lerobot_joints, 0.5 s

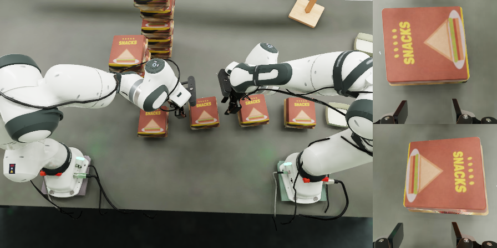R joints 20 -2 24 -151 44 142 -88, 248 -181 129, -27 32 -91, 96 16 -23, 64. L joints -88 14 22 -133 -34 155 50, 235 6 121, -6 -27 -96, -99 -7 8, 60. Camera -222 -20 1242, 33 1 -94, 3 -100 0
{"right_j1.pos": 20.2, "right_j2.pos": -2.4, "right_j3.pos": 23.7, "right_j4.pos": -150.8, "right_j5.pos": 44.2, "right_j6.pos": 141.8, "right_j7.pos": -88.4, "right_grip.pos": 72, "left_j1.pos": -87.5, "left_j2.pos": 14.3, "left_j3.pos": 22.5, "left_j4.pos": -132.7, "left_j5.pos": -34.4, "left_j6.pos": 154.6, "left_j7.pos": 49.6, "left_grip.pos": 68}

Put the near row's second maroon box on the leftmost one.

{"right_j1.pos": 20.2, "right_j2.pos": -2.4, "right_j3.pos": 23.7, "right_j4.pos": -150.8, "right_j5.pos": 44.2, "right_j6.pos": 141.8, "right_j7.pos": -88.4, "right_grip.pos": 72, "left_j1.pos": -86.9, "left_j2.pos": 15.1, "left_j3.pos": 21.7, "left_j4.pos": -131.7, "left_j5.pos": -36.3, "left_j6.pos": 153.1, "left_j7.pos": 50.6, "left_grip.pos": 67}
